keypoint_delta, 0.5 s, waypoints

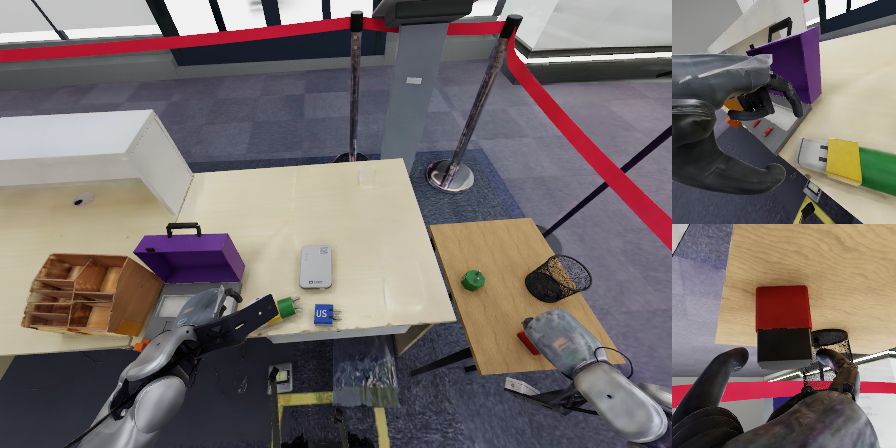R 428 571 107, 68 63 39, -46 -5 89, 64, tips 72 71 134, 63 153 132, 38 110 68, 21 117 74, -1 120 70. L -230 553 150, 25 96 10, 38 0 -93, 66, tips 54 -71 138, 46 -161 139, 17 -116 74, -1 -125 83, -22 -128 77. Camera 638, -3 82 58, 100 3 0

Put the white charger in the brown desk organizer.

R501500500501500496497499504t500500500i500499500 L516559507498500494499499504t500500500i500501500m500500500
